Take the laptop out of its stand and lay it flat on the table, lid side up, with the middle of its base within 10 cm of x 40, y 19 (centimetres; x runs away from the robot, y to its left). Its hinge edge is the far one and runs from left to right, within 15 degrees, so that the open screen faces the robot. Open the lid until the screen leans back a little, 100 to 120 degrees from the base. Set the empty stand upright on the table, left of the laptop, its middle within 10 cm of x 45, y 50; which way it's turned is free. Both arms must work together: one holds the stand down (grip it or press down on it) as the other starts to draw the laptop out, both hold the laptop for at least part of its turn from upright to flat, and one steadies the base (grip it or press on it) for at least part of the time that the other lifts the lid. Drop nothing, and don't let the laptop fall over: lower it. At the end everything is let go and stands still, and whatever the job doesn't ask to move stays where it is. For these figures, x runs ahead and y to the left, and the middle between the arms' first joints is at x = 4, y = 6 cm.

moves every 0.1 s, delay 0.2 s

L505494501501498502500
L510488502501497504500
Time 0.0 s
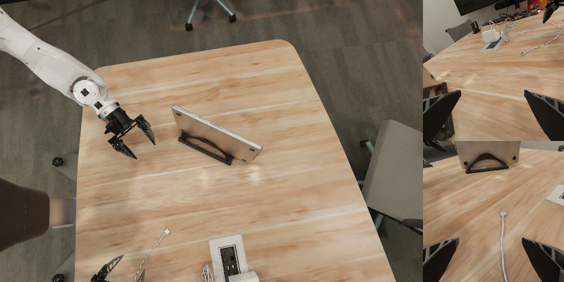C576 R439723204543555571582508444082e338696182 L445717295560539430420530448083e353637363

L520472502502494507494
L526464504504491510494
L531454503504490509493
L532455504504490510495
L533454503504490511493
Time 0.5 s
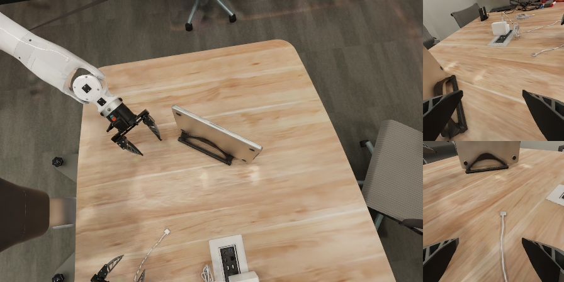C576 R439723204543555571582508444082e338696182 L455705298561553442424519438076e352634363

L533454502504490511495
L535456503505490511493
L537460506505490511495
L538471505505492509494
L538482505504492508495
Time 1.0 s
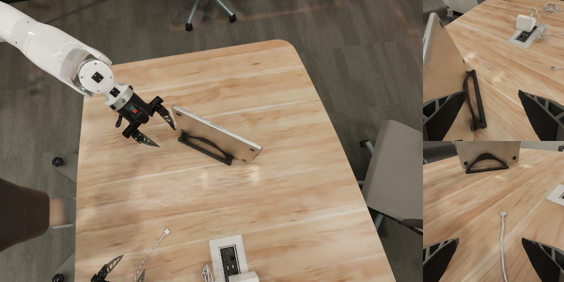C576 R439723204543555571582508444082e338696182 L471685301556572458435507425065e365629362

L533489505503493508500
L533491506503493507495
L535493506504493508500
L536494505504493508500e539477473
L522495502502496504500e522479481
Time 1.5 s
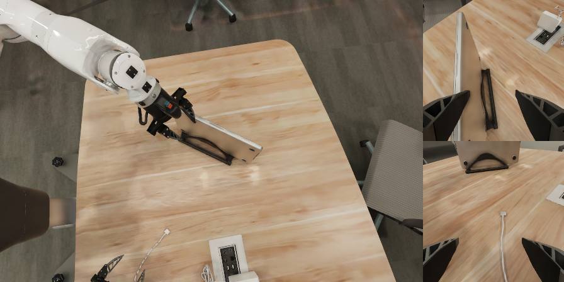C576 R439723204543555571582508444082e338696182 L488680304548582471445503417058e384621355

L518497505502496503500
L520499505502495505500
L521498504502496505500e523484476
L517499503502497504500e518483477
L514497506503497503500
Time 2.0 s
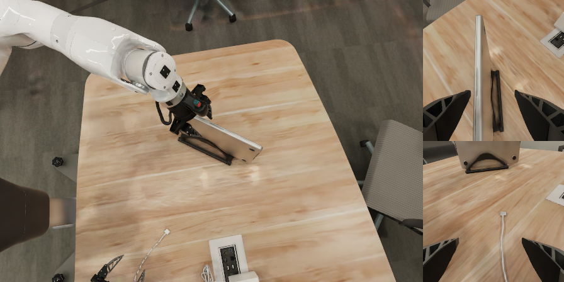C576 R439723204543555571582508444082e338696182 L499678305542587476451499413057e397614345

L509499502501498502500
L508499502501498501495
L507500501501498502495e508487484
L507499500e508484482
L507498505502499501500
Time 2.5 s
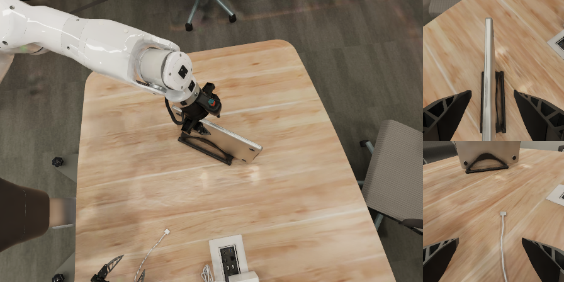C576 R439723204543555571582508444082e338696182 L504678306539589479455499411053e403610337

L506500504
L506500502501498501500
L504500501e506491486
Le503491489
L501499503
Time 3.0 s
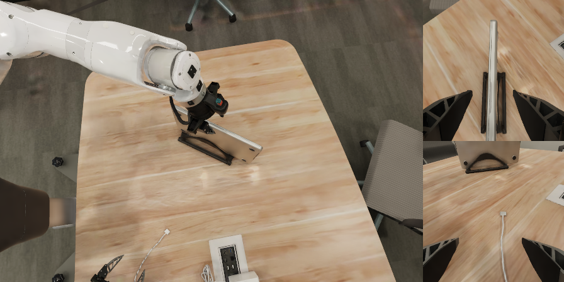C576 R439723204543555571582508444082e338696182 L507677306538590480457498410053e406606332

hold
hold
hold
R502500503e502501500
R508499510503499499500e506503501
R517497521505498498500e514506502
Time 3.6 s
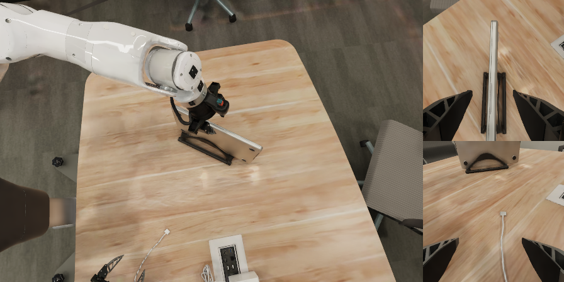C576 R440723205543556571582508444082e339697182 L507677307539590482457500410053e406604330

R525495532507498497500e520508503
R530493543509497497500e526510504
R533491552510495497500e533511505
R535488561509494497500e538510506
R534486568508493498500e543509507
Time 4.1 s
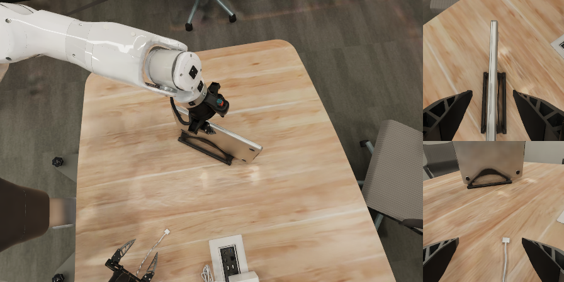C576 R453720223542543580585511449082e350700184 L507677307539590482457500410053e406604330

R531485574507491498500e547506508
R527485577505490498500e550503508
R521487579502489498500e551499508
R516491577498489498500e552495509
R511496573494490498500e552491509
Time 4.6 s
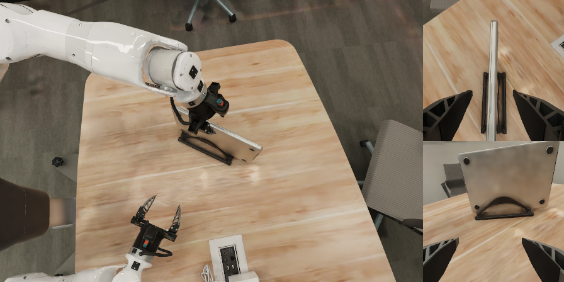C576 R469713262530533589592513464082e373702188 L507677307539590482457500410053e406604330

R508502566491491496500e550487508
R507508556488492495500e549483508
R508515545485493494500e546480507
R511519534484495493500e543478507
R515522521483497492500e539476506
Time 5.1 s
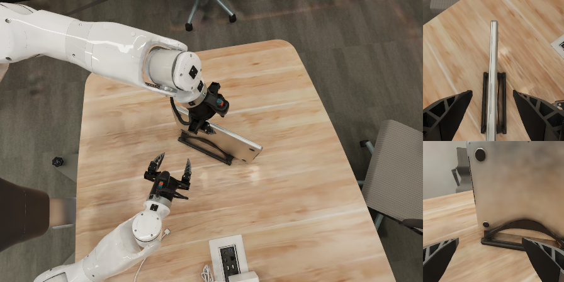C576 R474715294520547586597500477082e398696192 L507677307539590482457500410053e406604330

R520522509482499491500e534476505
R524520501483500490500e530476504
R526517495484501490500e526477504
R526514489486502491500e521480503
R523509489489502492500e516484502
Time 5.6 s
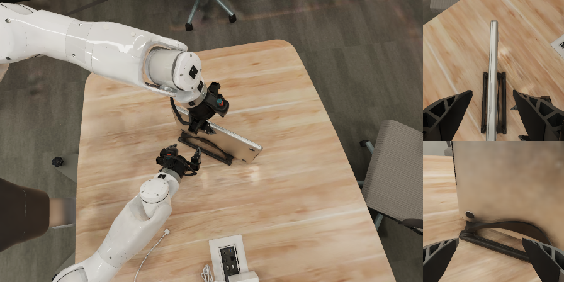C576 R484726299528567569596478482082e415685194 L507677307539590482457500410053e406604330

R519507489492502494500e511488501
R511503494495501497500e507493501
R505501496e503497501
hold
hold
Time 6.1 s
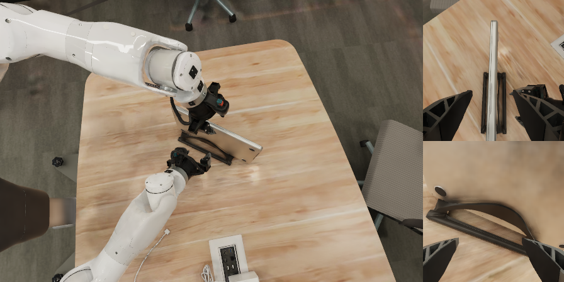C576 R492728295536572559593467483082e421679195 L507677307539590482457500410053e406604330

hold
hold
R501503503500500500460 L500505501
R502507505500500500460 L499511501500501501500
R503508506500501500460 L498516501
R503509505500501500460 L499515502e503499495
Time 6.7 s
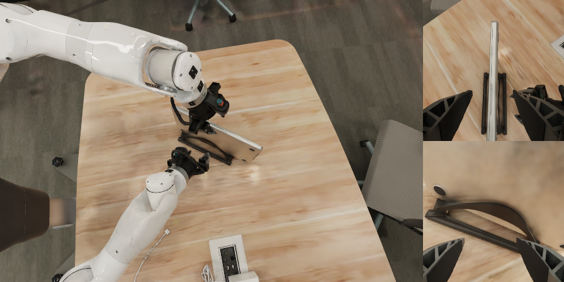C576 R492730296536572559593468483049e421679197 L507679307538590481456500410053e406605330

R502508506500500500464 L500514501500501500494e503497494
R503508504500500500481 L499514501501501500494
R502504503 L499509500
R502505502 L498509499500500501494
R502505504 L500510500500500500494
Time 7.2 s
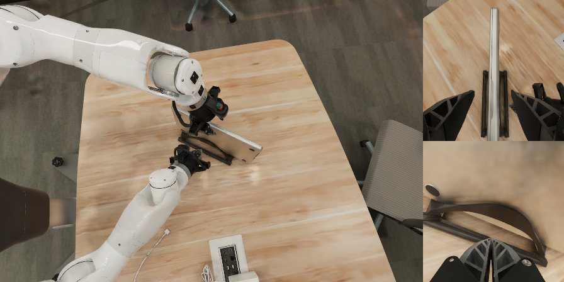C576 R493733298536572559593468482000e421679201 L507685308538590481455500410048e408605328

R502505504 L500511500e503499495
R502505503 L499510500500500501494e503498494
R501505502 L499508500501500501495
R501505502500501499500 L500507500
R501504503 L500507500
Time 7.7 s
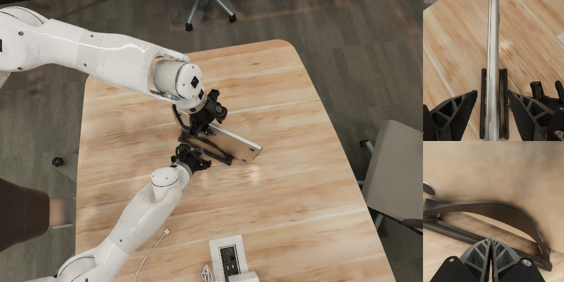C576 R494736300536572559593468482000e421678203 L507689308538591481456500410038e409606328

R499505502 L500507500500501500494
R500505500 L500506500500501500494
R500506500 L500506500
R499506501 L500505500
R499505501 L500504501e502497495
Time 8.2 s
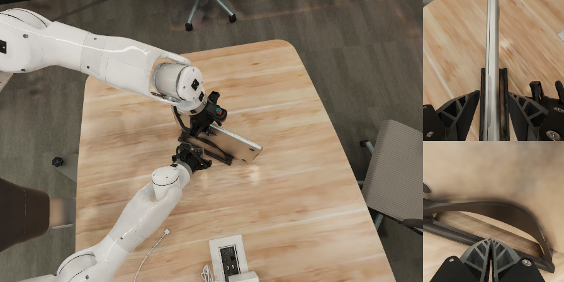C576 R495738301537572559593467481000e420679204 L507692307538591481455500411033e409607327

R499504500 L500503500500500500467e502496494
R499504499 L500501501501500500467
R498505499 L500501500501500500483
R498505499 L501501502501500500487
R499505498 L501502502501500500487
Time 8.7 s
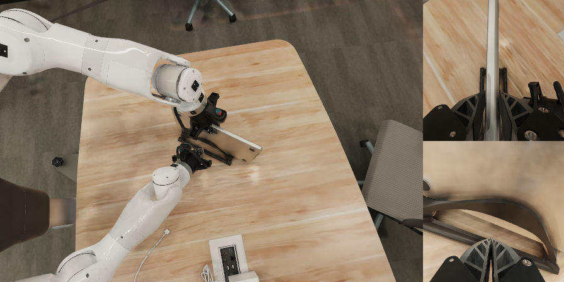C576 R494739301537572559593467481000e420679205 L507693307538590480455499411014e410606326

R499505498 L501502502501500500487
R499505498 L501502503
R499505498 L501502503
R499505498 L501502503
R499504498 L501502503
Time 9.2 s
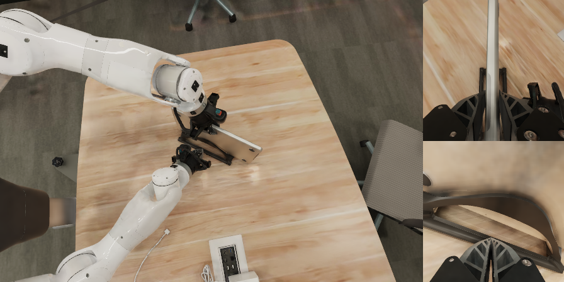C576 R494741301537571559593467481000e419679205 L507693307537591480455499411014e410606326

R499504498 L501502503
R499504498 L501502503
R499504498 L501502503
R499504498 L501502503
R499504498 L501502503
R499504498 L501502503
R499504498 L501502503
R499504498 L501502503
R499504498 L501502503
R499504498 L501502503
R498506497 L501500502
R497507496 L502498502
R497507495 L503494502
R497508495 L504490502
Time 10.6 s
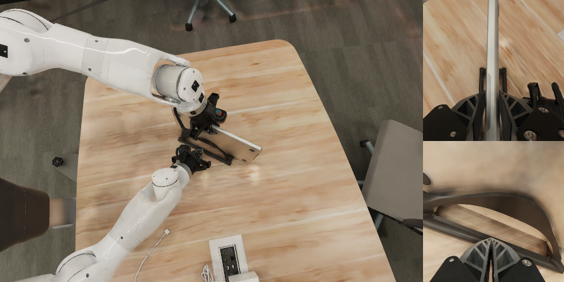C576 R494741300538571560592467481000e419680204 L507693307537591480455499411014e410606326

R497507496 L505485501
R497507497 L507480501
R498507497 L509475500500499497490
R498507497 L511470500500499496490
R498507497 L511468499499500495490
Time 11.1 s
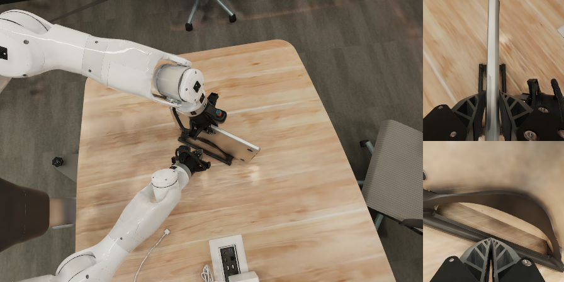C576 R494741300538571560592467481000e419680204 L505692307534592482455498411014e410605325

R497507497 L511469498499500496490
R498505497 L510470499500500496490e497486491
R498503497 L510469499500500496490e497485490
R499495499 L510467499500500496490
R501487501 L509467500499500496490
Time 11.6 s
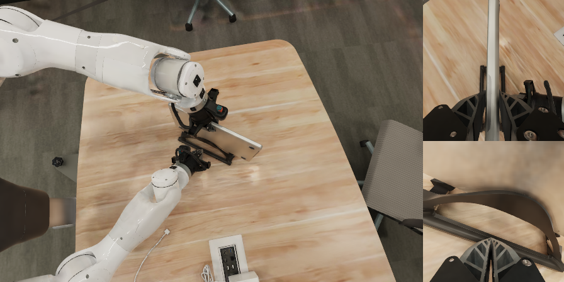C576 R494741300538571559592467481000e419680203 L506685307534592482455499411014e409601323

R501478501500500500521 L509465501499500496490
R500476497500500500521 L510464501500499495490
R498474493500500500540 L510463501500499495490
R496473491501500500531 L509463499499500496490e496485489
R498484495501499499517 L508472498499500496490e498489490
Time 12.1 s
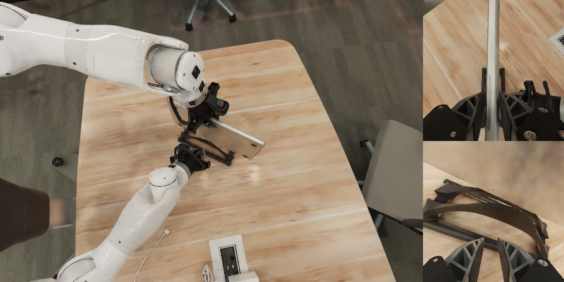C576 R493732298537573558593468481032e421679201 L506675307535592482456499410014e408598321

R499495499 L510479501501500495490
L509484502501500496490
L507485499500500497490
L508485498499500496490
L508485499499500496490
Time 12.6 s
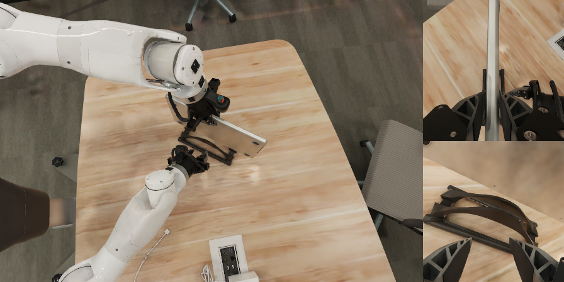C576 R493728297537572559593467481049e421678197 L506672307534592482455499411014e407595319

L508485499499500496490
L507485499499500496490
L508485499499500496490
L508485498499500496490
L508484498499500496490
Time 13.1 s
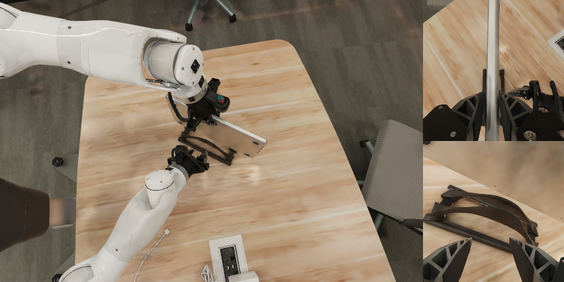C576 R493728297537572559593467482049e422678197 L506672308535592482456499410014e407595319

L508484498499500496490
L508484498499500496490
R499498501e501498500 L508484498499500496490
R498492504500496499500e506493497 L508484498499500496490
R496485506500492498500e511486494 L507487499
R494479505500489498500e516479490 L504492500
R490477503499487498500e519472487 L502497500
R488476497497485499500e520465484
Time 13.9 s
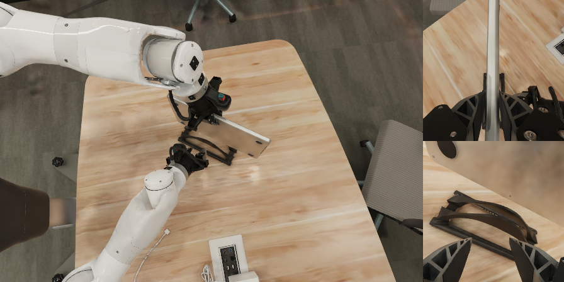C576 R490723299531571563594466492049e426672194 L508669307538591481456500410014e407595319

R485478490496484500500e520459481
R486480480495486501500e518454478
R486484470494487503500e514451476
R488484461494489505500e509448474
R491483452494493507500e504447473
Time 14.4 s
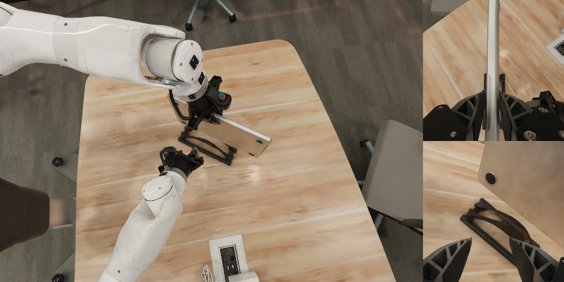C576 R482712292511576564593469520049e434651183 L508669307538591481456500410014e406595319

R492481448495496508500e498448472
R493479446497499509500e493450472
R494476447499502509500e488454472
R495473450501504509500e484459473
R495472456503505509500e483465476
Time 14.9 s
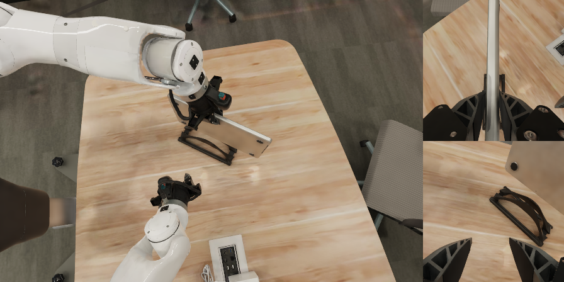C576 R477701265494579560595486527049e433626169 L508668307538591481456500410014e407595319

R496473463505506508500e482471479
R497474470505506507500e483476481
R497478476505505505500e485482485
R498483484505504503500e488488489
R498491491502502502500e493494494
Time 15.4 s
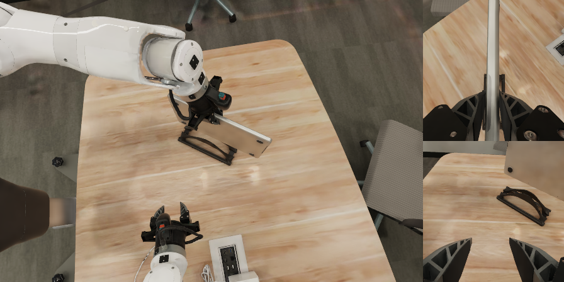C576 R474687247490572568599498517049e425611159 L508668307538591481456500410014e407595319

R499497497e498498498
hold
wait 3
L496500498500503500490
L492501496500505500490
L483502493501509501490
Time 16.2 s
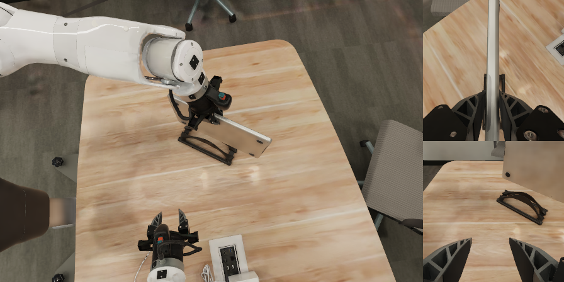C576 R474685245490571570599500515049e423609156 L508668307538590480454500411014e406594320

L477503492501512501490
L473504490500513501490
L472504489500514501490
L472507489500515501490
L473509489500515501490
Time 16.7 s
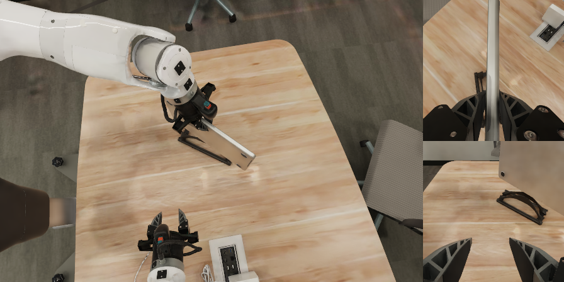C576 R474685245490571570599500515049e423609156 L497669301532591473436500423014e401590323

L474514490500515501490
L475517491500515501490
L475519491500515501490
L475519491500514501490
L475519490500514501490
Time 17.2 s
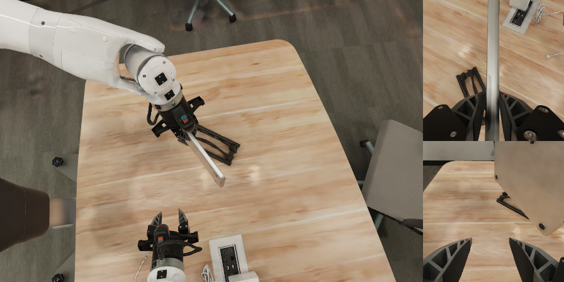C576 R474685245490571570599500515049e423609156 L486676296524591465416501445014e397588326

L475520490500515501490
L476519490500514501490
L479518491500512502490
L482515493500509502490
L485513495500507502490
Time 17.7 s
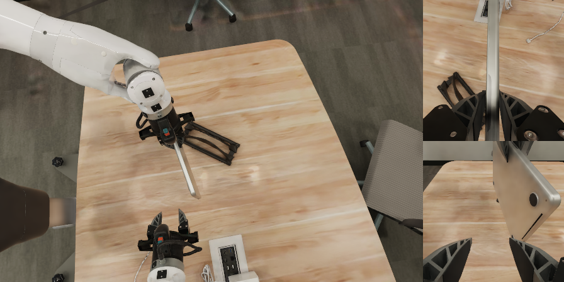C576 R474685245490571570599500515049e423609156 L475684291514591460405501468014e396589328

L487512496499507501490
L488511496499506501490
L488510497500504502490
L489508497500503502490
L491507497500503502490
